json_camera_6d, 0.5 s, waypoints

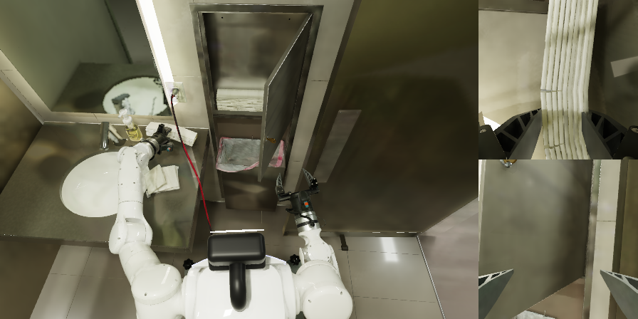R 195 52 1035, -21 -91 37, 98 -22 3, 84. L -334 -126 1336, 27 -41 87, -23 85 47, 36. Camera 1101, -2 -56 -83
{"right": {"position": [0.195, 0.052, 1.035], "rotation": [-0.053, -0.366, -0.929, 0.976, -0.216, 0.029], "gripper": 0.084}, "left": {"position": [-0.334, -0.126, 1.336], "rotation": [0.935, 0.329, -0.129, -0.234, 0.850, 0.472], "gripper": 0.036}}

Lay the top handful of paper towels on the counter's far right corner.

{"right": {"position": [0.195, 0.052, 1.035], "rotation": [-0.053, -0.366, -0.929, 0.976, -0.216, 0.029], "gripper": 0.084}, "left": {"position": [-0.322, -0.124, 1.361], "rotation": [0.945, 0.279, -0.172, -0.175, 0.875, 0.452], "gripper": 0.000}}
